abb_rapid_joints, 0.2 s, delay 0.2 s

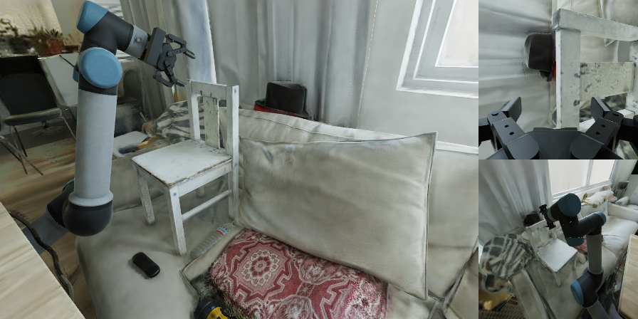R joints -199 -24 -46 -78 -86 86, 793 -112 512, 82 -20 -53, -52 11 -85, 85. Camera 245 -738 592, 69 56 -46, 60 -80 -7
MoveAbsJ [-199.0,-24.1,-45.5,-78.2,-85.5,86.1], vmax, fine, tool0;
g_MoveTo 84.9;

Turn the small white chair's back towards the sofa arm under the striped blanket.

MoveAbsJ [-206.6,-21.8,-48.4,-75.2,-78.7,87.0], vmax, fine, tool0;
